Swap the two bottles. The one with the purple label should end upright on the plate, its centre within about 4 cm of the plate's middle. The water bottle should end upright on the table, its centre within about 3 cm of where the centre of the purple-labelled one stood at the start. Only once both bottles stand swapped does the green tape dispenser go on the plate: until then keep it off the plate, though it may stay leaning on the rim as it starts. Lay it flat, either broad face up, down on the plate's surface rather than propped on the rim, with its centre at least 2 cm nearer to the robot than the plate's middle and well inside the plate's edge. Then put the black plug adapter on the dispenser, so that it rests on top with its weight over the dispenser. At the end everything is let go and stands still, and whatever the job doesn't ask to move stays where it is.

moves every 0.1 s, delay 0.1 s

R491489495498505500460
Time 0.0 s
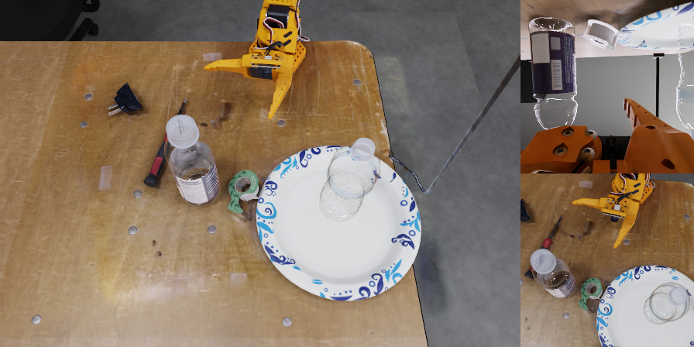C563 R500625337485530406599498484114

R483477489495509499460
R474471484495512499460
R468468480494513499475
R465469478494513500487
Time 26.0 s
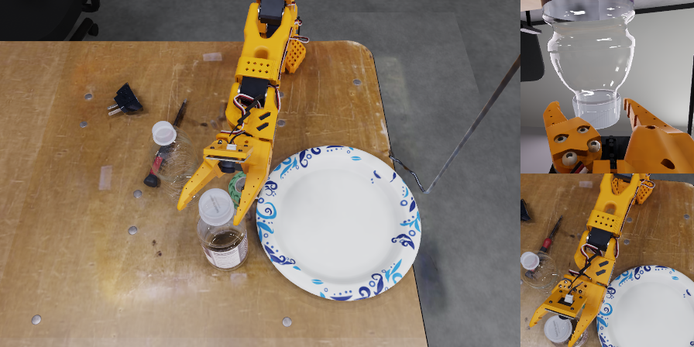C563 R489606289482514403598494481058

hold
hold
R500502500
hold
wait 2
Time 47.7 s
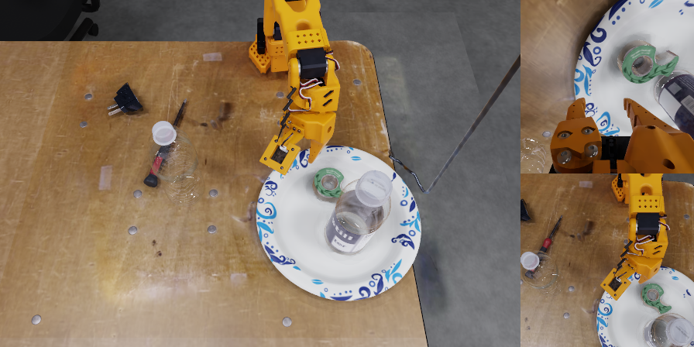C563 R515634326503596473574480436035

R473500515498521497500
R474500515498521498500
R474499514498522498500
R473499513498522498500
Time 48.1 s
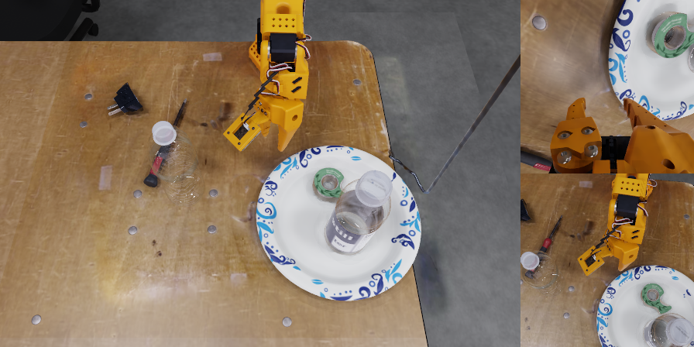C563 R505635332498596471554476419035

R473499513498521498500
R472499513498521499500
R472498513498522499500
R472497513499522499500
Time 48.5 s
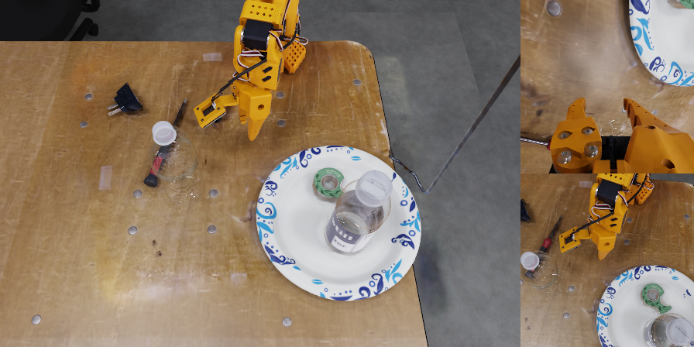C563 R495634337492595470529474408035

R471496513499522499500
R470497514500522499500
R470499515501522499500
R469499515500522499500
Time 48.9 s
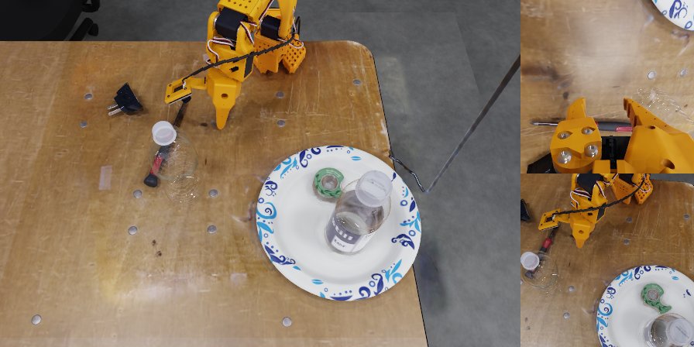C563 R484633342484595472503472404035

R469500515500522499500
R467501515500522499500
R465502515499522499500
R464504514499521500500
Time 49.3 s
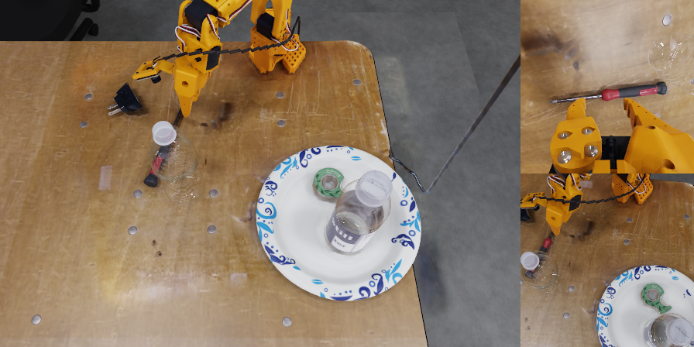C563 R471633348477595477476471407035

R465505515499520499500
R476504511499515499500
R476505511499514499500
R471507512500515499500
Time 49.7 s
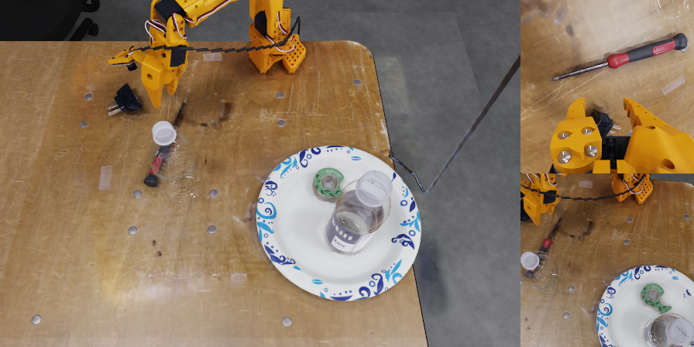C563 R460635353474595482456472415035

R470507513500515499500
R476505512500512499500
R482505511500510499500
R485504510500509499500
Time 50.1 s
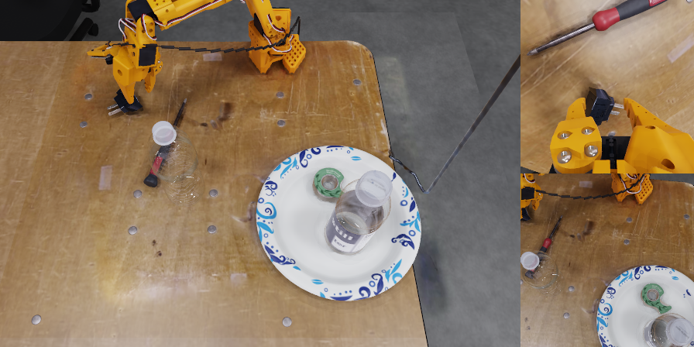C563 R449637356471595485444471422035

R488503509500508499500
R490503508500507499500
R492503507500506499500
R493503507500506499500
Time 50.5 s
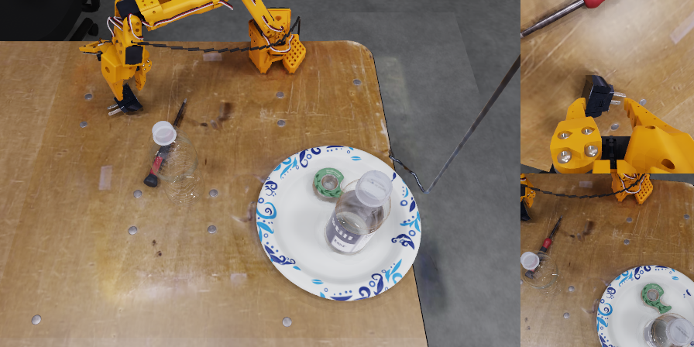C563 R444638359470595487439471426035

R493502507499506499500
R493502507500506499500
R494502506500505499500
R496501505499504500500
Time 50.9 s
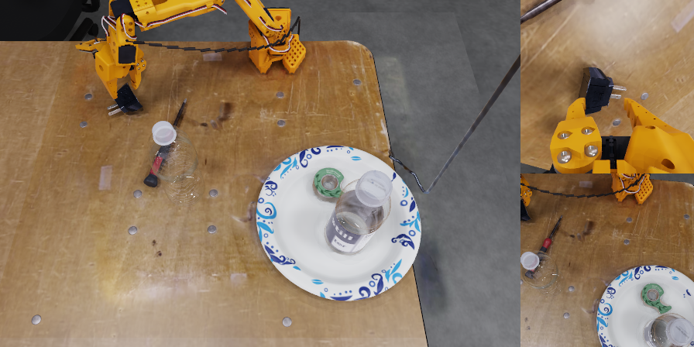C563 R442639360470595488437471428035

R498501504500504499500
R499500504500503499500
R499500504500503499500
R499500504500503500500
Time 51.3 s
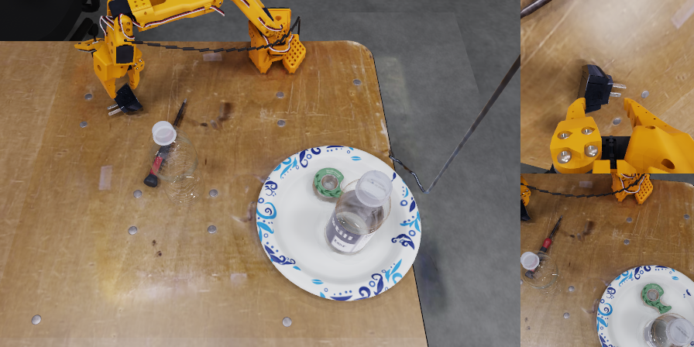C563 R441639360470595488436471429035

R500500503
R499500502
hold
hold
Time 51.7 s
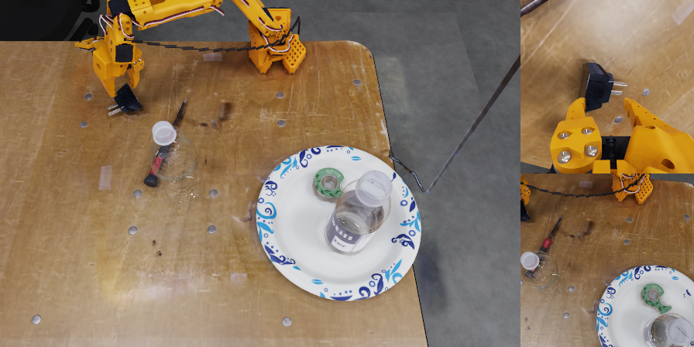C563 R441639361470595488435471430035

hold
hold
R499506500500501500515
R498512499500500500515
R498510500500500500510
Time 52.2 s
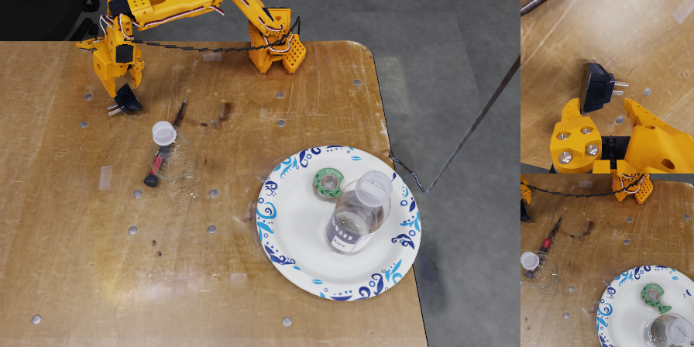C563 R441640361470595488434471431044

R499510500
R498510499
R499510499
R500507500
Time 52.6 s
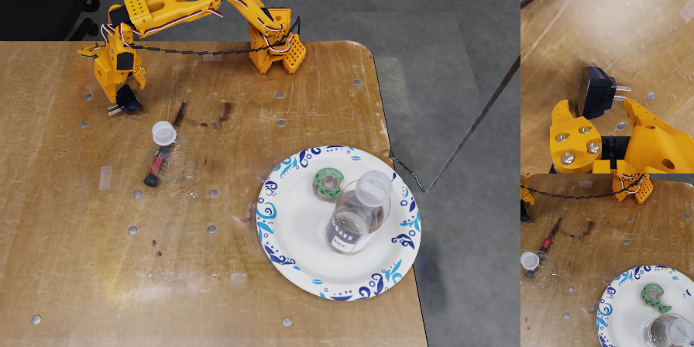C563 R440644361470595488434471431050

R499506499
R498508499
R497508499
R497506499
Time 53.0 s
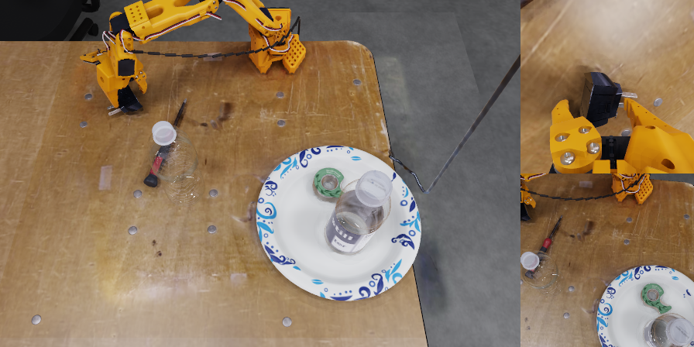C563 R440647361472595489433472431050

R498503499
R499500499
R498500499
R498499499
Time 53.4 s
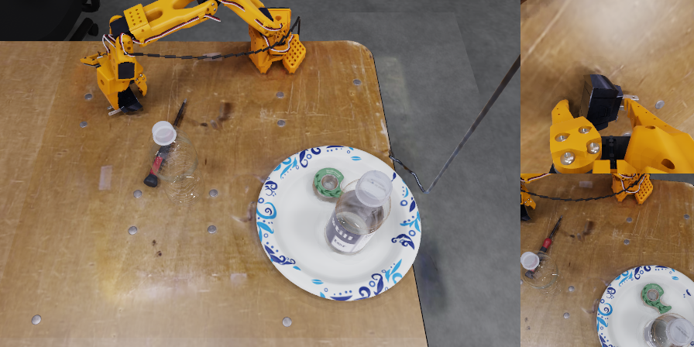C563 R440648361472595489433472431050

hold
hold
hold
R501500501500500500460
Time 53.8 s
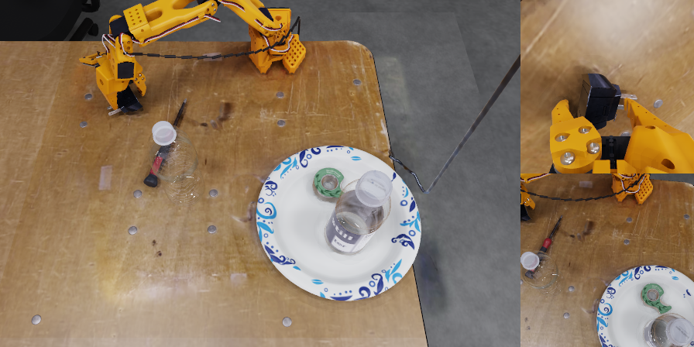C563 R439648361471595489433472431050

R502499503500501501460
R502500502500500501462
R503501502501500499463
R503494502501500499463
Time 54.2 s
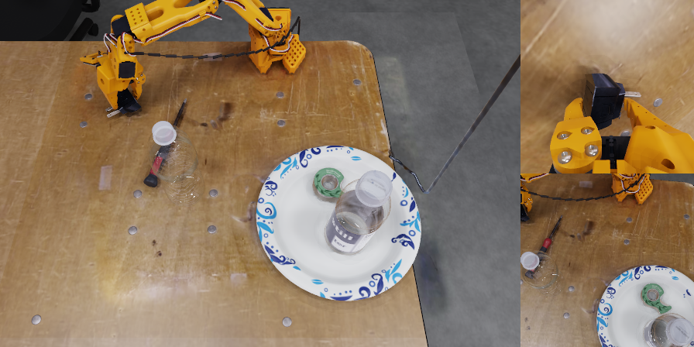C563 R439648361470595488434470431037

R504487503501500498463
R505477503
R504470502
R502479500
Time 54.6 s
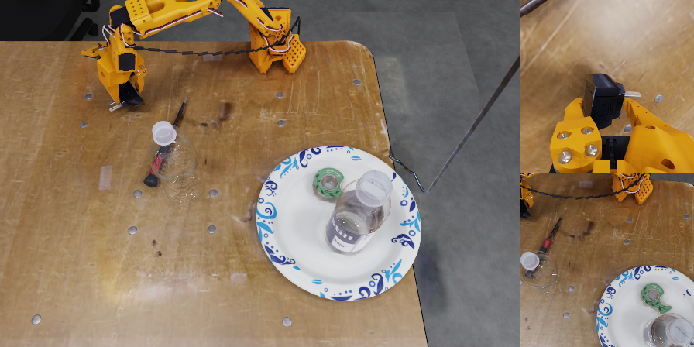C563 R442643362473596490432473431037

R499492500
R500497500
R500497500
hold
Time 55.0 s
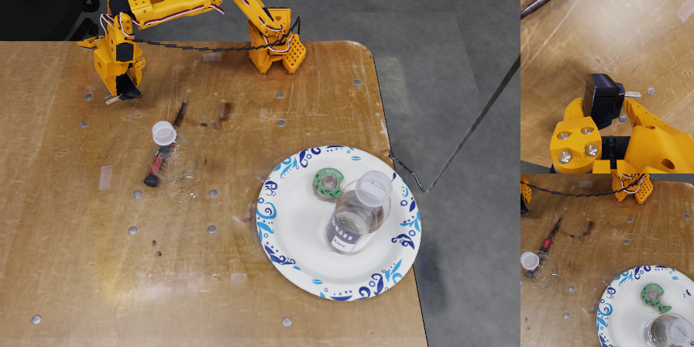C563 R441639362471595489433472431037

hold
hold
R512499492500494501490
R523498484500488502490
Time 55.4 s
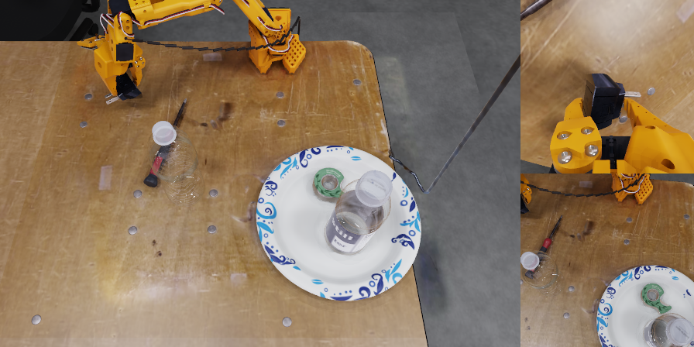C563 R442639362471595489433472431037

R532500481501484501490
R534499482501484501490
R527499487500488500490
R528499488500487500490
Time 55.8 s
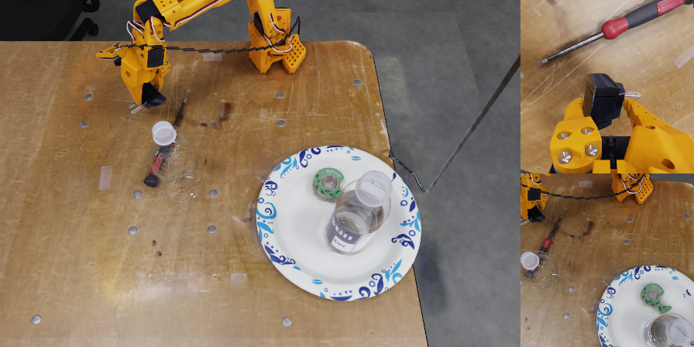C563 R453638356473595485445471421037

R533499487500484501490
R525500489500487501490
R525500489500487500490
R531500487500483500490
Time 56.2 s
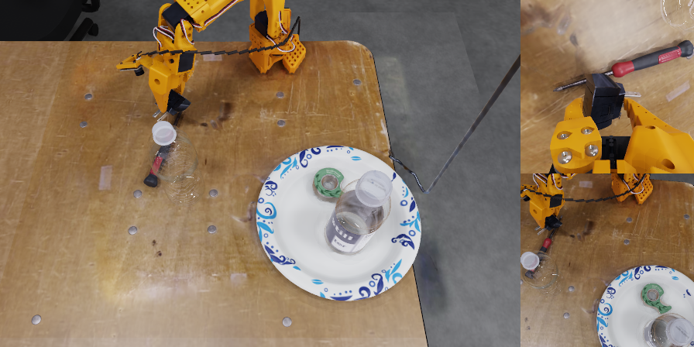C563 R464638352475595480459471413037

R522500490500488501490
R522500491499489500490
R531500488499485500490
R535501487499482500490
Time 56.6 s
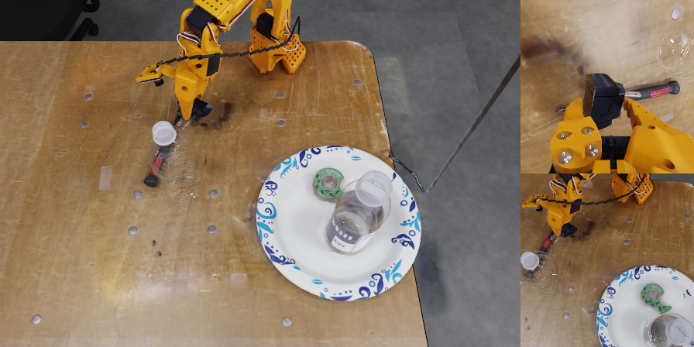C563 R474637348479595476476471407037

R534501488500482500490
R534501489500483499490
R535501491501483498490
R534502491502482498490
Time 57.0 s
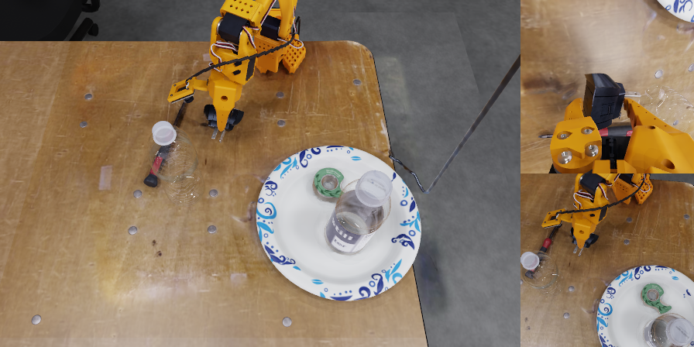C563 R487637342485594470499470405037

R533502489501482499490
R532502487500483499490
R532501485499483499490
R533500483500482500490
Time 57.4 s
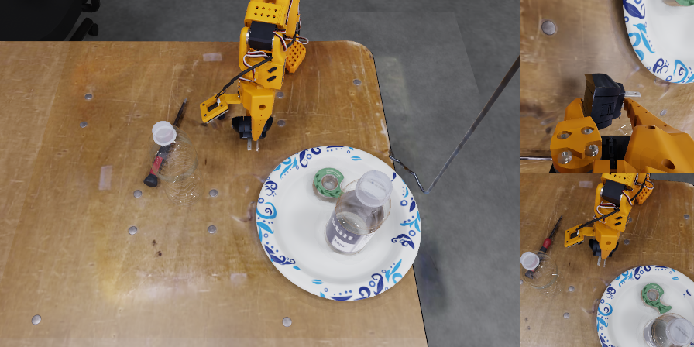C563 R500637338494594468522470407037

R534501482501482500490
R532501481501483500490
R531501479501484500490
R524502484501487501490
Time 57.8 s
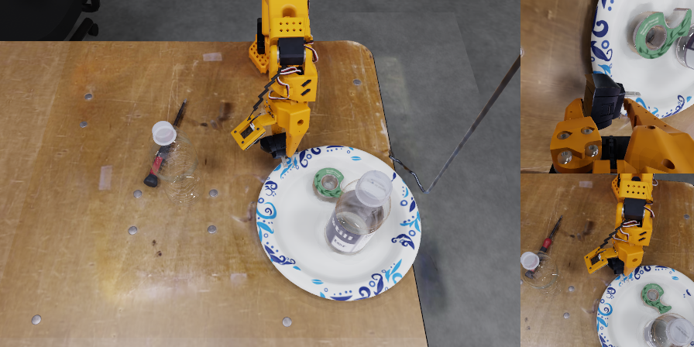C563 R512636329502594465543468416037

R526502486501488500490
R529501485501488500490
R528501486500488500490
R516502493500493500490
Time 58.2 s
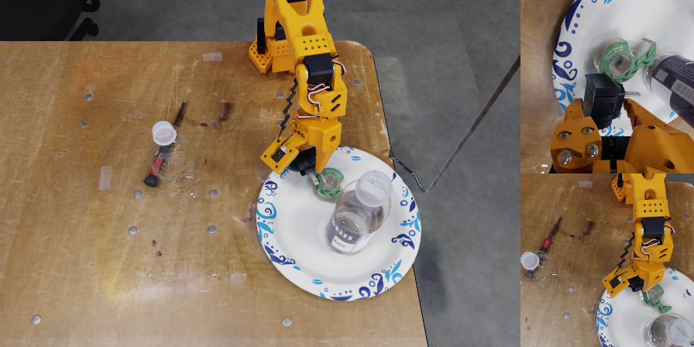C563 R522636322507594466555468423037

R514506495500494500490
R516508495500493501490
R516508495500493501490
R513506496500494500490
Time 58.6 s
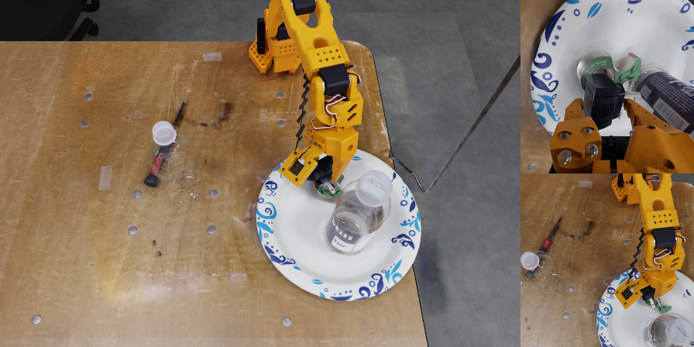C563 R527638319509594466560468427037

R511505497500495500490
R510505498500496500490
R507507500501496501490
R504509501501497501490
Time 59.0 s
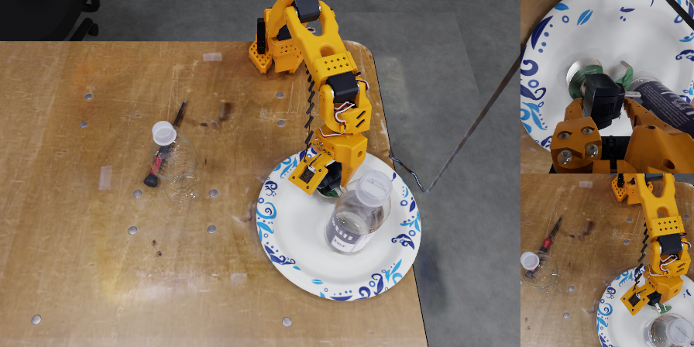C563 R530639317510594467563468429037

R504509501
R503508502
R503506503
R502504503
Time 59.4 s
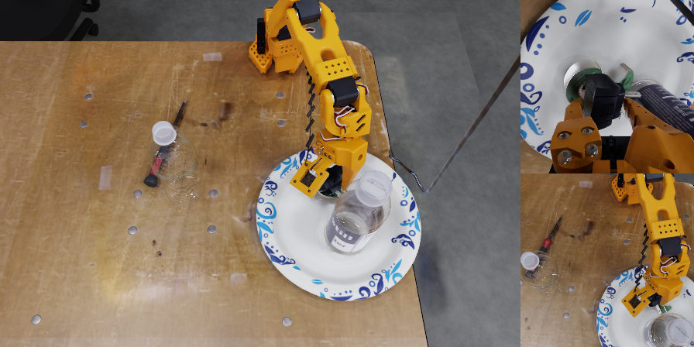C563 R530641317511593465563467430037

R502504503
R503504502
R503504502
R502504502
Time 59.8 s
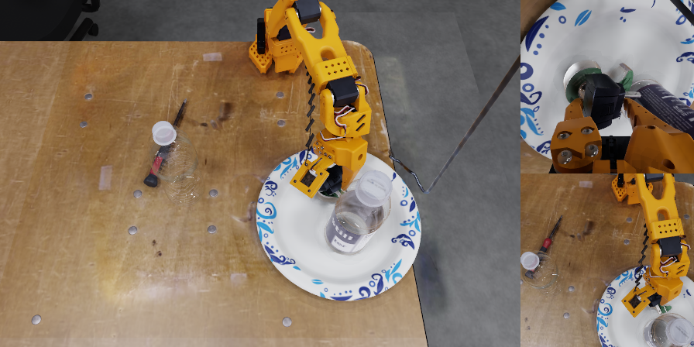C563 R530641317511593465563466430037

R502503502
R502503502
R501503502
R501503501
R501502501
R500502502
R500502501
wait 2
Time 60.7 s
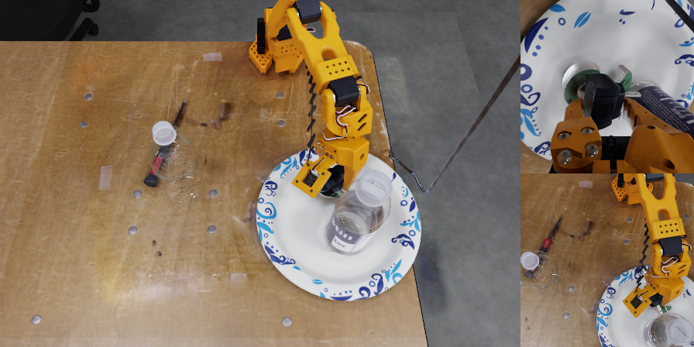C563 R531641317511593465564466431037

R500499501501500500514
R499496502501500500513
R501494499498500499511
R501488494494501498500
R500484495494501498500
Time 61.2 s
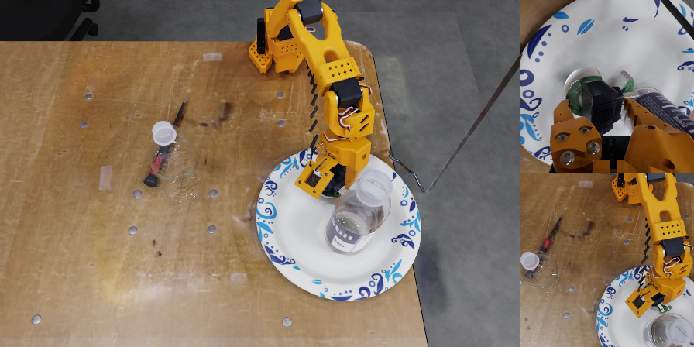C563 R532642318511594467565468431049

R499480496494501498500
R498469498491501497500
R497461500489501496500
R493462512490501496500
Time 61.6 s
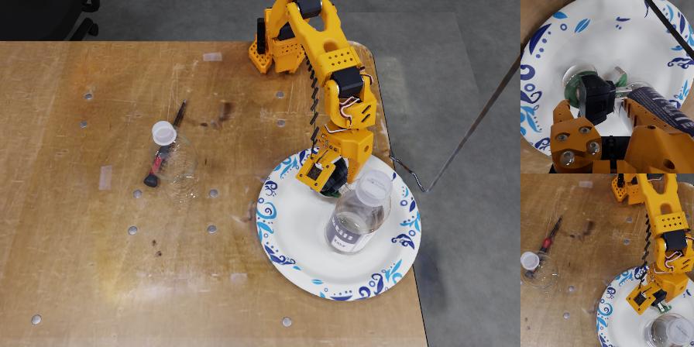C563 R532636318513592463565464433049

R488468525493501497500
R490474521494501498500
R493481512495501498500
R495485508496501498500
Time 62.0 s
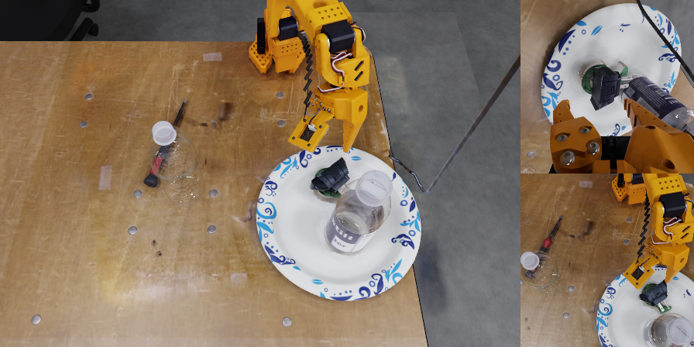C563 R529628326514590458564460435049

R495486507496501498500
R496487505496501499500
R496488505496501499500
R496488504496501498500
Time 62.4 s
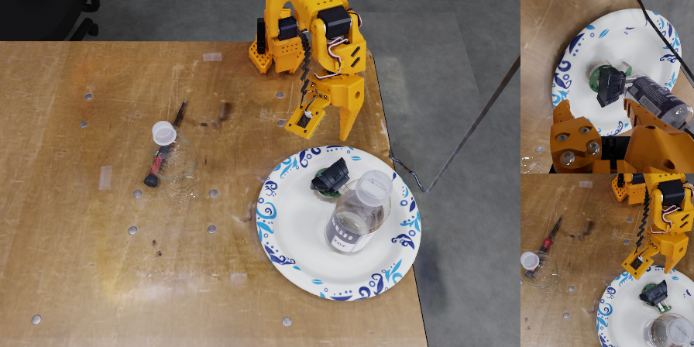C563 R528626330514590458564459435049

R496488504496501498500
R496489504496501498500
R497490502496501499500
R498491499496501499500
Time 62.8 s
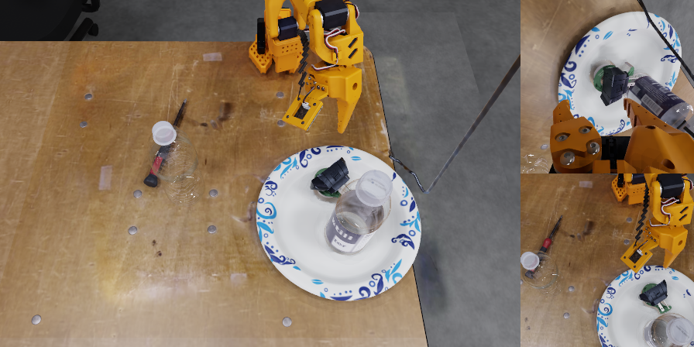C563 R528624332514590458564459435049

R498491498496501498500
R498492498496501499500
R498492498496501499500
R498491498496501498500
R498494499
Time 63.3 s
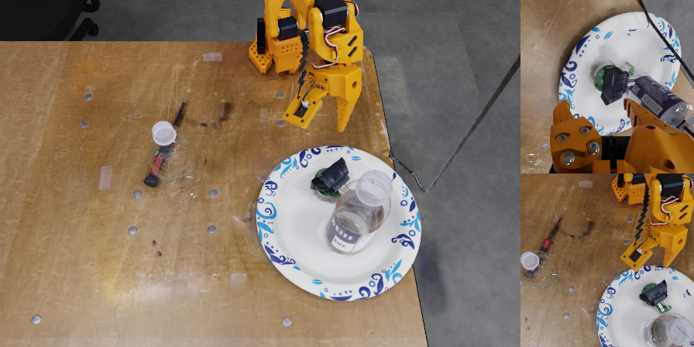C563 R527624332515589457564459435049

R499496499
R500497499
R500498499
hold
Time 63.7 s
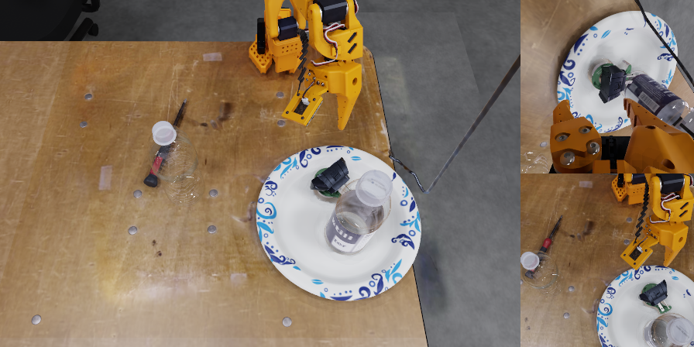C563 R527623332515588456564457436049

hold
hold
hold
hold
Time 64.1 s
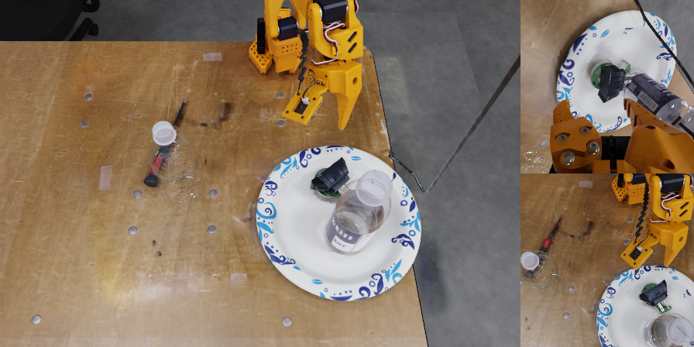C563 R528623332515588456564457436049

hold
hold
hold
hold
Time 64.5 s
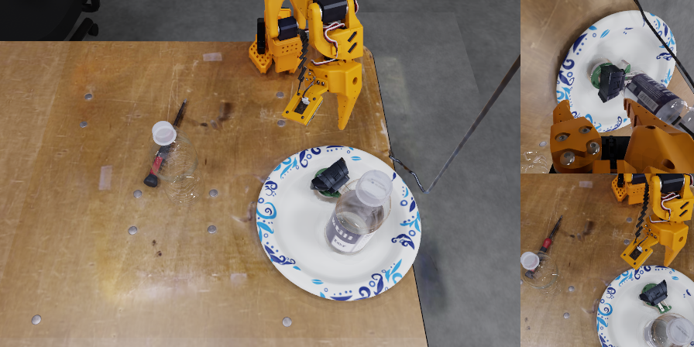C563 R528623332515588456564457436049

hold
hold
hold
hold
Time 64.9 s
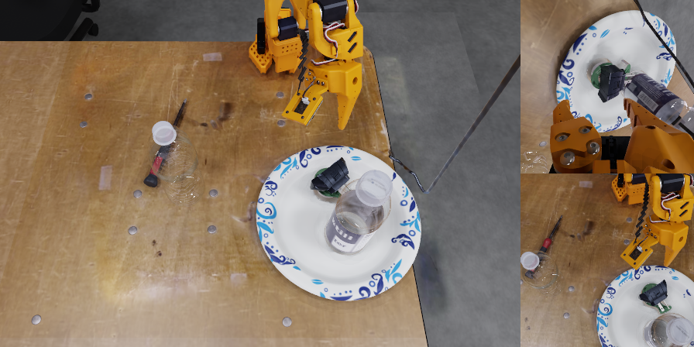C563 R528623332515588456564457436049

done
